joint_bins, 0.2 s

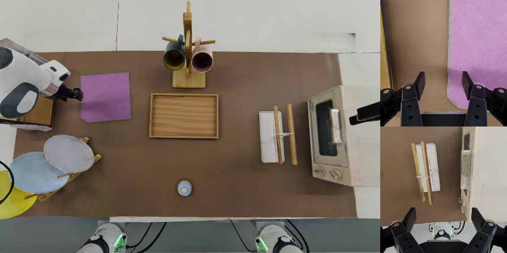R joints 1 0 -7 -90 -1 82 0, 520 -452 356, -16 -1 -99, -7 -100 3, 87. L joints 47 43 -57 -93 50 112 -25, 666 537 57, -2 17 -98, 9 -98 -17, 58. Camera 467 0 757, 11 1 -99, 0 -100 -1

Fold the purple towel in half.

128 128 128 128 128 128 128 255 126 130 129 128 130 128 127 147
